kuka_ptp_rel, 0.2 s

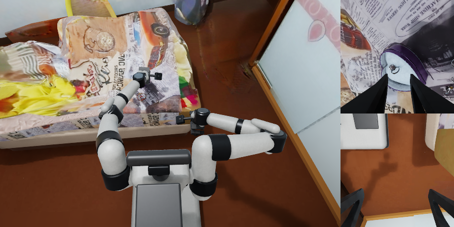R joints -53 73 -74 -142 -6 59 -58, 294 -180 118, -4 0 -100, 100 -2 -4, 89. L joints -52 10 -50 -52 -32 22 -47, 660 104 82, 46 -3 -89, -88 8 -46, 31. Camera -156 -25 1171, 45 -2 -89, -3 -100 0

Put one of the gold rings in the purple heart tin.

R: GRIP(89.6)
L: PTP_REL {A1 -0.55, A2 3.45, A3 -3.46, A4 -6.92, A5 1.77, A6 0.64, A7 -4.29}
L: GRIP(30.8)
